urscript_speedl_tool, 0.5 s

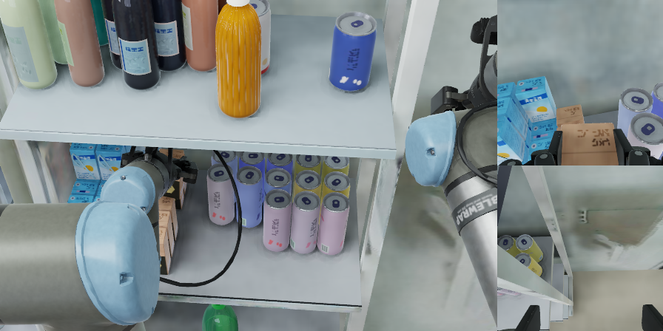R 343 703 771, 4 87 50, 100 0 -9, 88. L -150 925 907, 10 56 82, 98 9 -19, 48. Camera 1145, 0 72 69, 100 0 0

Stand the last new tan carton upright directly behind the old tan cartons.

speedl(in_tool([0.000, 0.000, 0.000, 0.00, 0.00, 0.00]), a=5) # right
rq_move(0) # right
speedl(in_tool([0.011, -0.032, 0.015, 0.06, 0.07, -0.19]), a=5) # left
rq_move(168) # left
